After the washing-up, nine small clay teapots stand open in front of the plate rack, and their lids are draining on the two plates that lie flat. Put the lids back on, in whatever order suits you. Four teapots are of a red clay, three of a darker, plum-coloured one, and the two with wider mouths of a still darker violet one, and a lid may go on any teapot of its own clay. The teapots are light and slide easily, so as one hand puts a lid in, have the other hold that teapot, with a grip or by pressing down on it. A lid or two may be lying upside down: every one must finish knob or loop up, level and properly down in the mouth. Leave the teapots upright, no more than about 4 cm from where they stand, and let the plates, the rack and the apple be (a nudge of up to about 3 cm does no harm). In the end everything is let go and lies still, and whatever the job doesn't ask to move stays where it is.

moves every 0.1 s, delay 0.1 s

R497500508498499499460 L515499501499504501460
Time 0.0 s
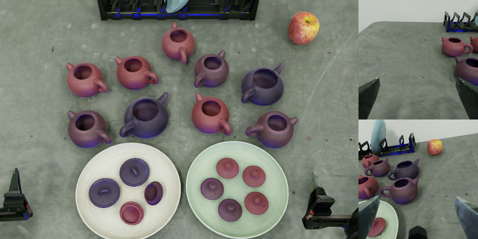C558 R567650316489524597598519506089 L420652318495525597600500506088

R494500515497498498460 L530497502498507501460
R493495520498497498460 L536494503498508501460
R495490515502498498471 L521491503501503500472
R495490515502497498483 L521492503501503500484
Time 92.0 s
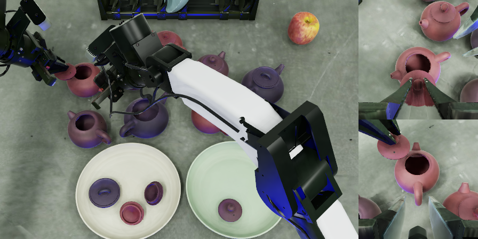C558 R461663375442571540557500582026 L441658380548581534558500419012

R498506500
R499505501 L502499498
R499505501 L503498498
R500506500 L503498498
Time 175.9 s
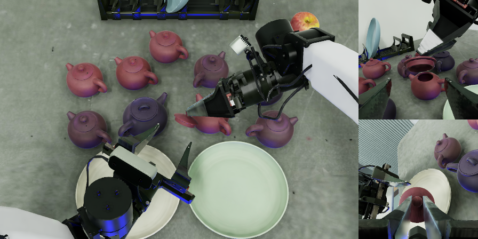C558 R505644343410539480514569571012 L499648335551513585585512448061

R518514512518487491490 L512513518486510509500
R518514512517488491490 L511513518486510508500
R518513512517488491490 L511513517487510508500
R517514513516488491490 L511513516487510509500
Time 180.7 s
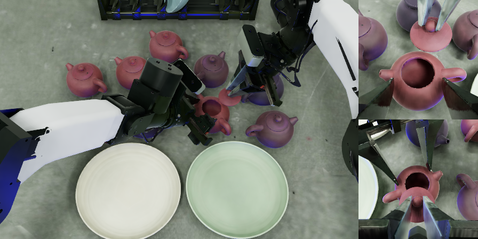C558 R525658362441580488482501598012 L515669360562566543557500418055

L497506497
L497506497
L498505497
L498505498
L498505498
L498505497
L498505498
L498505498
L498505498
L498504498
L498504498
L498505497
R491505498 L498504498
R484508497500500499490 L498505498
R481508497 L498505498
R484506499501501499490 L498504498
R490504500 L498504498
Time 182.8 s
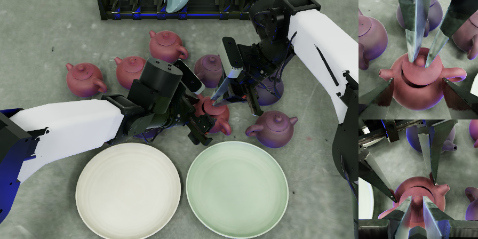C558 R518663360442580487482502598012 L515669359562566543557500418055

R499505501500500505490 L498504498
R500507500498500512490 L498505498
R501507501498501512490 L498504498
R502504502499501507490 L498504498
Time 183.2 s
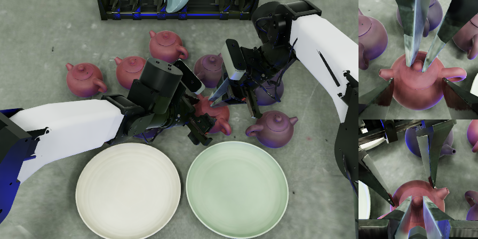C558 R517665361435574487482502598012 L515669359562566543557500418055

R502503501 L498504498
R501503501 L498504498
R501503500 L498504498
R501503501 L498504498
R502503500 L498504498
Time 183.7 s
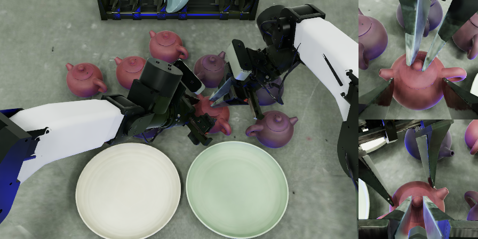C558 R517665361431571487482501598012 L515669359562566543557500418055

R502502500 L498504498
R501502500 L498504498
R502502500 L498504498
R502502500 L498504498
R501502500 L498504498
R501502500 L498504498
L498504498
R500501500500500500514 L498504498
R500501500500500500509 L498504498
R500500500500500500506 L498504498
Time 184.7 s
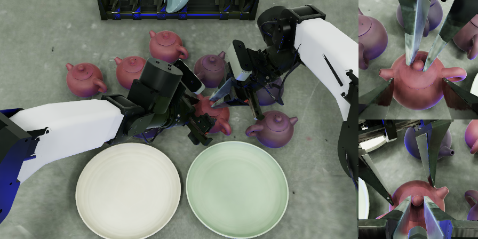C558 R517665361431571487482501598018 L515669359562566543557500418055

L498504498
L498504498
L498504498
R505488501503500501500 L499489498501500500500
R511478502507500502500 L500473499504500498500
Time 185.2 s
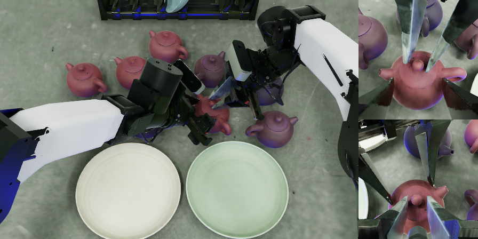C558 R518665361432572487482501598021 L514669359561567543557500418055

R511474501507500503500 L496464496506500496500
R506473499506499504500 L497447501511501491500
R506480491503505504500 L489450500512499491500
R511485485501512505500 L480463498509497492500
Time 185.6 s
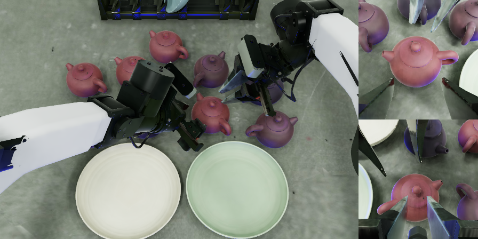C558 R522660360432573492483495598021 L508665354558570542559499419055

R511486491502513505500 L484470500508497493500
R510486494503514505500 L483468501509496493500
R511487490502516505500 L480467499509496493500
R510487492502514505500 L484468502509496494500
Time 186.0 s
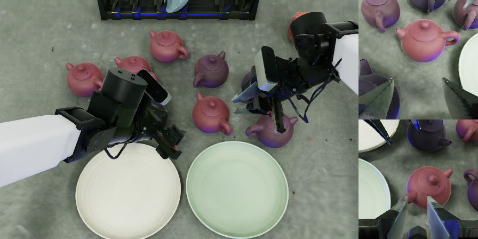C558 R528659354431572503500495600021 L497664348556570545564499423055

R511486494502514505500 L483469502510496494500
R512488490502515505500 L478471498509496494500
R510488492502513505500 L482471501509496494500
R511486493502513505500 L483470502509497494500
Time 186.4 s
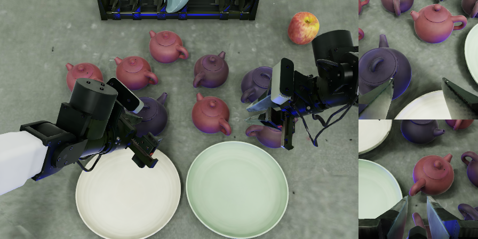C558 R534657349432571516518495598021 L486662344552570548569499427055

R513487490502515505500 L478471499509496495500
R511487491502513504500 L482472500509497495500
R511487492503513504500 L482472500509497495500
R513488490502515505500 L478473498509497495500
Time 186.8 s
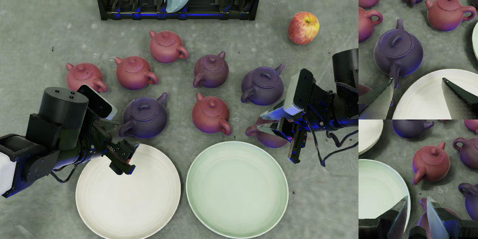C558 R539656344435570528536496593021 L475660340549571552574499432055

R511488492502513504500 L482472500509498495500
R511488492503513504500 L483473499509498495500
R514488489503515504500 L478473497509498495500
R512488491503513504500 L482474500510498496500
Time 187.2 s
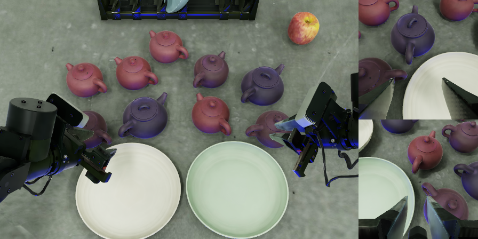C558 R545655338440569540552497585021 L464659335545571554578497438055

R512488492503513504500 L481474500510498497500
R514488489503514504500 L477474498510498497500
R511488491503512504500 L480475499510499497500
R511489492503512504500 L480476499510499497500
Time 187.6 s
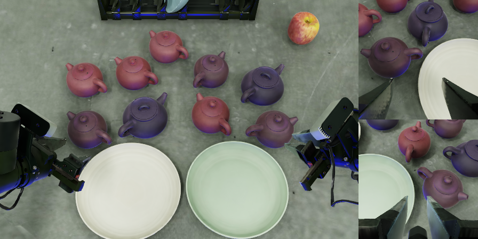C558 R551654333447569550567497574021 L453658330542571557582497444055

R512489491503513504500 L480476499510499497500
R512489491503512504500 L481476500510499498500
R506490496503507503500 L491477505510501499500
R504491497503506503500 L493477506510501499500
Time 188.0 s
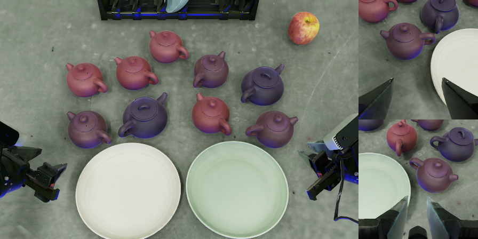C558 R556654329455567558578498562021 L444657326539571558585496448055

R504491496503506503500 L492477506511501499500
R504491496503505503500 L491477507511501499500
R503492497502504503500 L494478507511502499500
R502492498502503502500 L496478508511502499500
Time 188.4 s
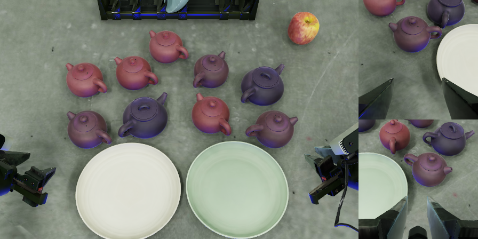C558 R559653327459567562583499556021 L439657324538572559587495451055

R502492498503503502500 L496478509511502500500
R502491498503503502500 L496478509511502500500
R501491498503503502500 L496478509512502500500
R501491499503502502500 L496477510512502500500
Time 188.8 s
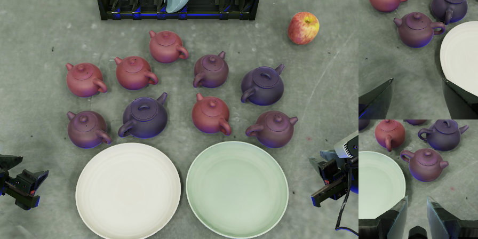C558 R560653325462567563586500552021 L437657323537572559588494452055

R500492500503501502500 L499478511511502500500
R498492501504500502500 L501478512511503501500
R497492502504499502500 L502477513512503501500
R497491503504499502500 L502477514512502501500
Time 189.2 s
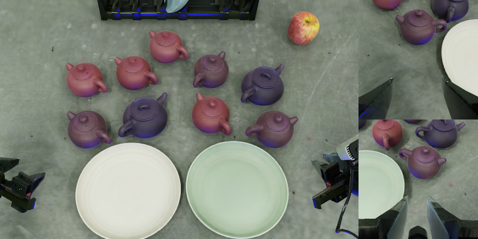C558 R561654324463568564587500550021 L435657322537572559588494452055

R497490503504499502500 L502476514512502500500
R497489503504499502500 L501477514512502501500
R497491503503499502500 L501481511510502500500
R498494502 L501488507506501500500
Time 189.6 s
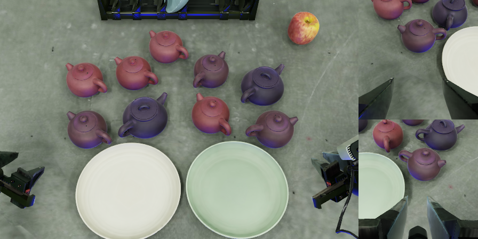C558 R561652325463566565587500550021 L436654324538568563587497451055

R499497501 L501494504503501500500
L500497502
hold
hold
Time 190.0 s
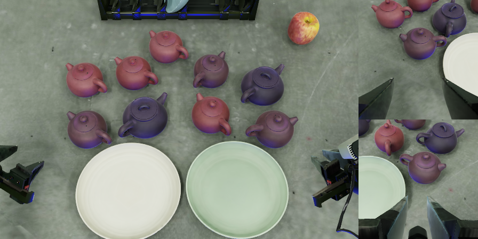C558 R560652325462565566587500550021 L436652325538566565587499450055

hold
hold
hold
hold
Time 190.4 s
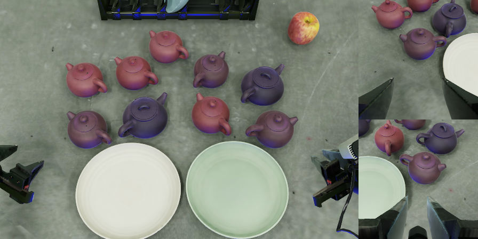C558 R560651325462565566587500550021 L436652325538566565587499450055

hold
hold
hold
hold
